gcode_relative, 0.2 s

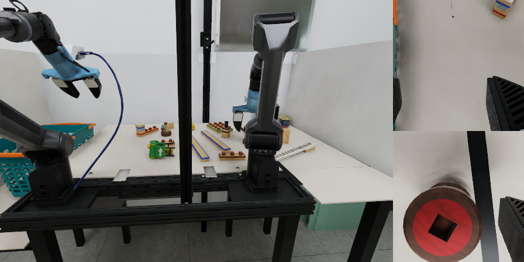R 289 -358 70, 29 -3 -96, -12 -99 0, 79. L 218 272 235, 66 -7 -75, -9 -100 1, 59. Camera -494 -54 318, 95 -8 -31, -9 -100 0

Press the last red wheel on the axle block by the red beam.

T1 G91 G1 X-0.1 Y-0.3 Z9.1 A-0.2 B-0.1 C-0.2 S79.9
T2 G91 G1 X0.0 Y0.0 Z0.0 A0.0 B0.0 C0.0 S60.3
